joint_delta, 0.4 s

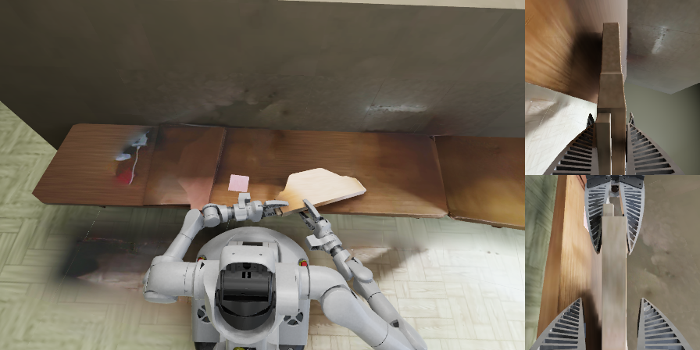R joints -110 -52 10 -115 -43 16 -20, 383 -231 109, 85 48 -23, 31 -11 94, 76. L joints 54 25 21 -96 -128 52 21, 376 -139 125, 21 -96 -20, 31 -13 94, 40. Camera -99 -22 1349, 46 -1 -89, 2 -100 2

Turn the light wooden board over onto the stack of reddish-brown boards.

R573502452510502477523461 L500501500500499502498460
